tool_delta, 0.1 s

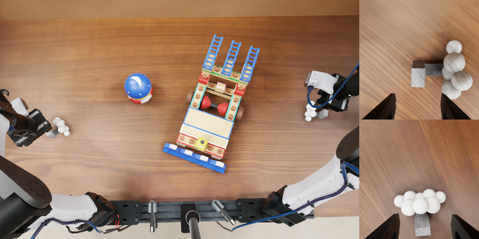R 466 685 286, -8 99 9, 41 -5 91, 48. L -442 704 184, -11 99 13, 76 0 65, 39. Camera 780, 0 95 30, 100 0 0

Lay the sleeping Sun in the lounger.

R475505506503503494499 L500500500500500500501
